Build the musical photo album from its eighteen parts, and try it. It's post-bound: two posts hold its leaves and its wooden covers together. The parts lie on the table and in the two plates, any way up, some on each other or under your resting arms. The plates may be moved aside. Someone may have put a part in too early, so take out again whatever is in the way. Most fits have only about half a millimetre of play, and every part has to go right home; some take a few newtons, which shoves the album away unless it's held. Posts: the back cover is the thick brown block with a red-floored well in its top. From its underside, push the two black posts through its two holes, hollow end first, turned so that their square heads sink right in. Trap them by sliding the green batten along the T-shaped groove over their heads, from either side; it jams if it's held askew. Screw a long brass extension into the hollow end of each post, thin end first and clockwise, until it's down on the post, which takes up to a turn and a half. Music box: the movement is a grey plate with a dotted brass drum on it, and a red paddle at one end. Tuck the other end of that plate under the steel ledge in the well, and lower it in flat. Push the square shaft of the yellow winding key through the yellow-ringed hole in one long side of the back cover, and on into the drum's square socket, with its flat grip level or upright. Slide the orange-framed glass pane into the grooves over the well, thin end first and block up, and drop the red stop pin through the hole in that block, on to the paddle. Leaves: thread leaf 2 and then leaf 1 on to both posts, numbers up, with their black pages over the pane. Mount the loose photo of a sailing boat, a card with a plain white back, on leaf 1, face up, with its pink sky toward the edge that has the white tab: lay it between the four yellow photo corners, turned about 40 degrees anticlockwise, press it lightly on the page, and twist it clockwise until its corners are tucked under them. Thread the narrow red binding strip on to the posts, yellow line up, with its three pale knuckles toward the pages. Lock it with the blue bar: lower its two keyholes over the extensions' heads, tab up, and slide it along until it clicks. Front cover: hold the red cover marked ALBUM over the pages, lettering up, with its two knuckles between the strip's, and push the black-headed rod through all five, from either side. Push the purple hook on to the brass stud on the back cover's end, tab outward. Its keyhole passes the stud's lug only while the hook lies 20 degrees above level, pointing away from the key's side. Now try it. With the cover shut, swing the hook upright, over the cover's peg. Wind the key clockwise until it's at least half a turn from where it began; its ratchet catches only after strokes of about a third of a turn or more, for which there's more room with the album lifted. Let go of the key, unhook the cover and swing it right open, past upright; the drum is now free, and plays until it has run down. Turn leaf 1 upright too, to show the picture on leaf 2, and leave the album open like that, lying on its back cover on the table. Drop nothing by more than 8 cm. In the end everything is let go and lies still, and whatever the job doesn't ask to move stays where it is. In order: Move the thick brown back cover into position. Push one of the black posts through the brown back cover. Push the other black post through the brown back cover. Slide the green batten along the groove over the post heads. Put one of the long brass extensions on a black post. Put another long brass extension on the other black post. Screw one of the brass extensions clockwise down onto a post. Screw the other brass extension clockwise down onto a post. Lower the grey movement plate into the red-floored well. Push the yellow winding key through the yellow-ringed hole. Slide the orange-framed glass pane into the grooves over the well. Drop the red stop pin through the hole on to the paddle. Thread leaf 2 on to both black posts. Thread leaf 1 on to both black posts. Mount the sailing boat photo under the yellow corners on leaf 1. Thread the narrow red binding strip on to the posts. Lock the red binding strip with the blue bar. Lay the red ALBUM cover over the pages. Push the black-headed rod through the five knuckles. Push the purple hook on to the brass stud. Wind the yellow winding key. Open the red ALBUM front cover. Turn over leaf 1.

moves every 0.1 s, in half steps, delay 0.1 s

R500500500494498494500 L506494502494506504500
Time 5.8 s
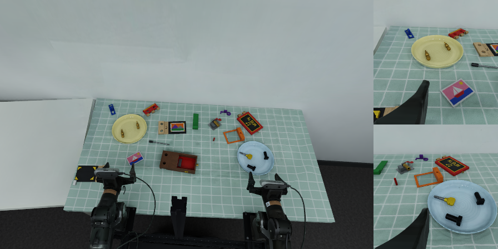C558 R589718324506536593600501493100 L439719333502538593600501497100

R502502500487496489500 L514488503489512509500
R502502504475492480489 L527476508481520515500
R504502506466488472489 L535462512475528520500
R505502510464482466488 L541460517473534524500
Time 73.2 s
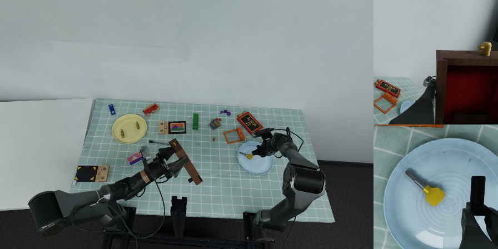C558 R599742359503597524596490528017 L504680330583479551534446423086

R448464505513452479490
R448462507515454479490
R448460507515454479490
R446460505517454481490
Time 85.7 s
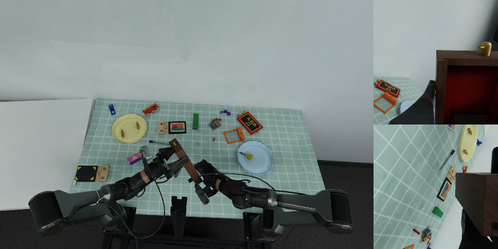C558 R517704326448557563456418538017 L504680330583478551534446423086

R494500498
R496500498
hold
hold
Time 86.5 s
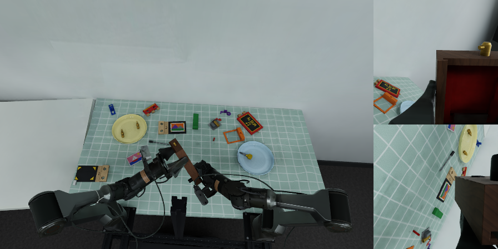C558 R516704325448557564457418538023 L504680330583478551534446423086

hold
hold
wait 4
R515490485498502498500
R530480470496502498500
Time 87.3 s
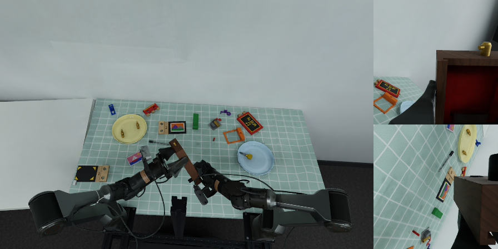C558 R516704325448557564457418538025 L504680330583478551534446423086

R548492461480506499493
R564510464466512500493
R568532470456516499494
R570542474452518497500
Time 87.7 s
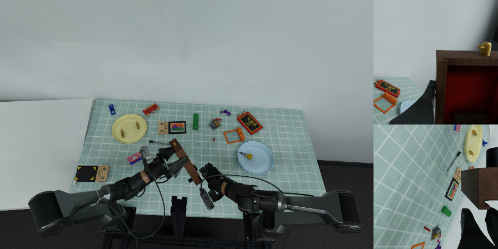C558 R523703320450563559458423548018 L504680330583479551534446423086

R565550474450516497500
R556550472450514499500
R526536472450512509494
R498520474453510519494
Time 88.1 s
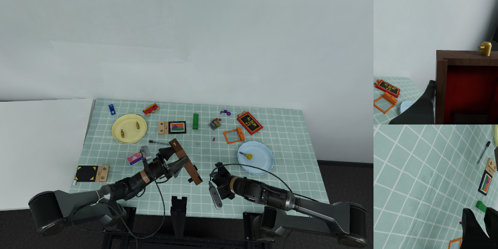C558 R533710317456578545464439571015 L504680330583479551534446423086

R469498490458510531494
R450482509464512536500
R438466536473514542500
R437462552479518541500
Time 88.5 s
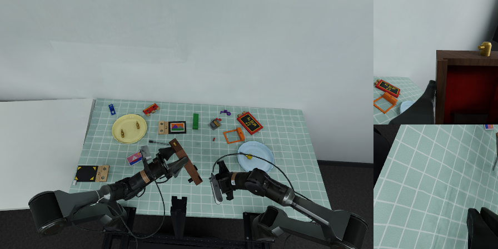C558 R530711316447580529477453585005 L504680330583479551534446423086

R457470543488514529500
R467476542493512522500
R475480544495512520500
R480484535497510516500
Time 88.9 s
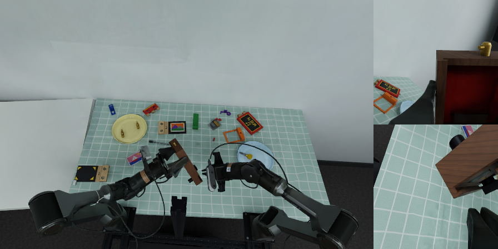C558 R523708323439574527490459591005 L504680330583479551534446423086

R482484529499508514495
R484486525499508512495
R479490517499506510500
R478494507500506506500
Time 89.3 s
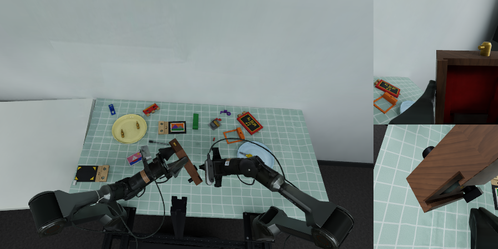C558 R520706327435571528496460592000 L504680330583479551534446423086

R476498499
R478500495
R484500499
R486500499
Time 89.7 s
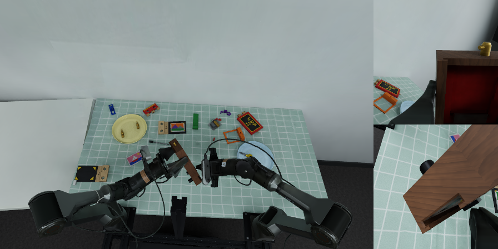C558 R517706326435570529497460592000 L504680330583479551534446423086

R486500497
R488500499
R490500499
R490500499
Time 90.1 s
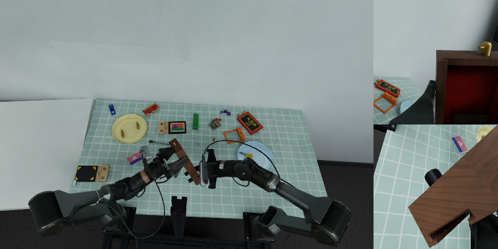C558 R516707325435570529498460592000 L504680330583479551534446423086

R490500499
R490500499
R492500499
R492498499
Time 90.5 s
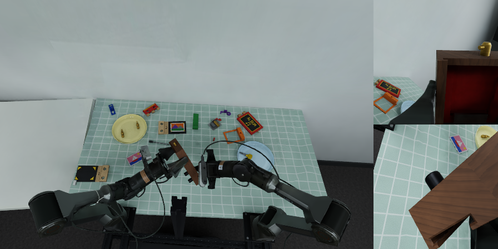C558 R515707325435570530498460591000 L504680330583479551534447423086

R492498499
R492498499
R492498499
R492498499
R492498499
R494498496
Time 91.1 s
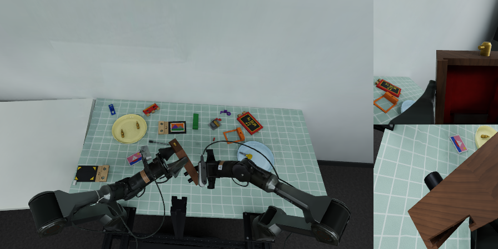C558 R515707325435570530498459591000 L504680330583479551534447423086

R496498496
R496498496
R498498496
hold
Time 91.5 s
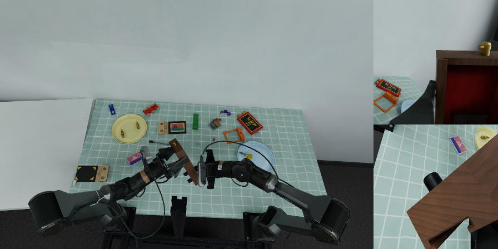C558 R514707325435570530498459591000 L504680330583479551534446423086

hold
R514494507
R531490518
R542486531498502502500
R549482541498506504500
R536480556497516508500
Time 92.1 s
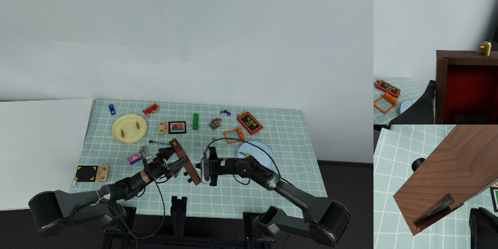C558 R518706329435570530500461592000 L504680330583478551534447423086

R522478569495526512500
R515482581493534514500
R514488589491540517500
R512492569495532512500
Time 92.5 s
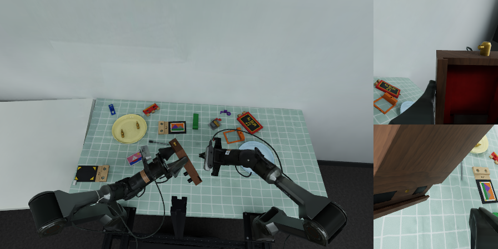C558 R521704340435567537514464592000 L504680330583478551534447423086

R516492571495534512500
R521492579495538514500
R520492567497532512500
R525494573497534514500 L495486514500494496490
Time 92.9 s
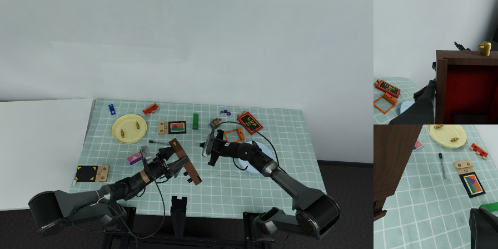C558 R522703351438564546533468589000 L504680330583478551534447423086

R529494578495536514500 L490472527500488492490
R526494566495530512500 L490474527500488494490
R532494570497534512500 L480470535498484492490
R539496576497536514500 L475464544500482492490
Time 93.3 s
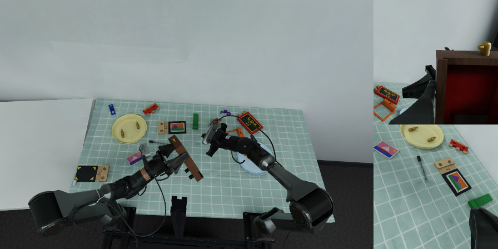C558 R525703362443561555551474582000 L503676333580475555535445424086

R534496566497532512500 L476468540500484492490
R540498568497534514514 L473468542499482490490
R545500573497536514506 L467468546497480488490
R542500562499532512500 L470474540495482490490
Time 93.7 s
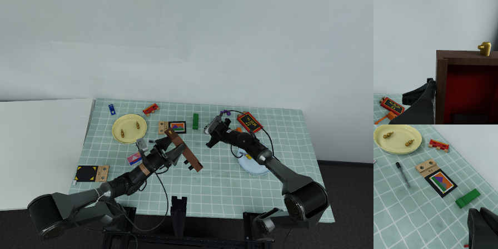C558 R530703373449558563567480572007 L499670340573471562539443427086

R540506566499534514500 L467478546493480490490
R539514574497540516505 L461480555493476490490
R527528582495544518507 L452486563491472491490
R515538583495546520506 L450494569491470491490
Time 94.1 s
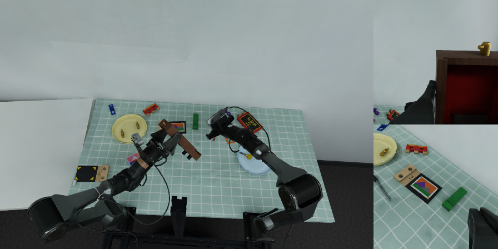C558 R533706382457556570579486560005 L495666347565468569543440433086

R510526558499534514500 L465504550492480495490
R493532545499530512506 L471512544492482497490
R481540541499530512506 L469514542492482497490
R475548542497530512500 L467516544492482497490
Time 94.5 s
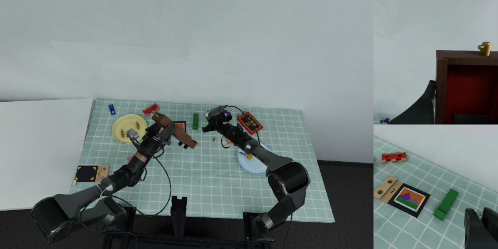C558 R533713391467555576590494543012 L489667355555470578548436441086

R476558534497532512510 L465520542492480497490
R476562528499532510510 L466520540494482496490
R473568524501534510505 L464522540494482496490
R487544517502524506500 L474516528496486496490
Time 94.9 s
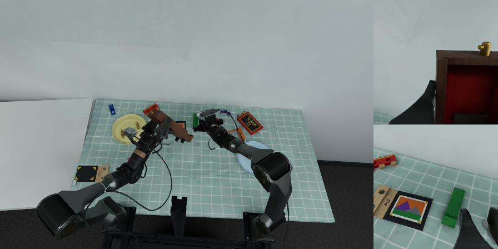C558 R527724396477556580596500528023 L484670361547473584553433449086

R491546509502524504508 L475518524496488496490
R488552505504526504508 L474522526494486498490
R486560505504530502500 L472526528494486500490
R492542502502522502500 L475522520494488500490
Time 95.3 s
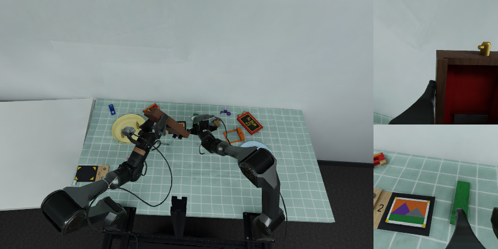C558 R523735396487555582599502514031 L480673365541475588556431454086

R500534500504520500506 L479520515496490500490
R502528500504518500506 L481520513496492500490
R504530502504518500500 L481520513496492500490
R504520500504512500500 L485518509496494500490
